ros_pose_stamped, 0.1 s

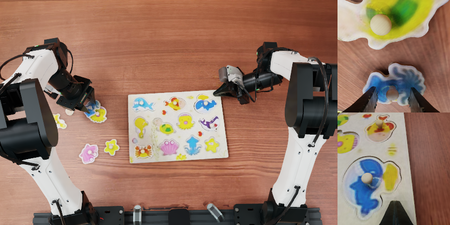R 372 -133 21, -6 83 -56, 100 2 -8, 0. L 336 274 28, -16 -25 -95, 90 -44 -3, 32. Camera 12 19 880, 33 0 -94, -2 -100 -1
right_pose: {position: {x: 0.3724, y: -0.1332, z: 0.0212}, orientation: {x: -0.630, y: -0.617, z: -0.305, w: 0.360}}
right_gripper: {position: 0.0000}
left_pose: {position: {x: 0.3362, y: 0.2736, z: 0.0284}, orientation: {x: 0.838, y: 0.525, z: -0.135, w: 0.066}}
left_gripper: {position: 0.0317}

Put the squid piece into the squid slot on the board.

right_pose: {position: {x: 0.3599, y: -0.1413, z: -0.0028}, orientation: {x: -0.648, y: -0.627, z: -0.257, w: 0.347}}
left_pose: {position: {x: 0.3338, y: 0.2713, z: 0.0253}, orientation: {x: 0.839, y: 0.522, z: -0.143, w: 0.061}}
left_gripper: {position: 0.0308}
